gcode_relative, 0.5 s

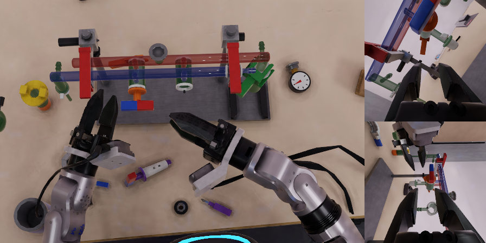R 305 24 170, 52 85 -3, 5 0 100, 30. L 359 139 144, 92 -37 15, -6 -50 -86, 30. Camera 82 29 927, 28 -2 -96, -6 -100 0

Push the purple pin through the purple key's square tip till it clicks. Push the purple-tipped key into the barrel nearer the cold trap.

T1 G91 G1 X-57.6 Y-45.9 Z-53.6 A8.9 B30.3 C0.7 S30.4
T2 G91 G1 X-48.2 Y-0.6 Z-31.5 A-6.0 B29.6 C-8.6 S30.1
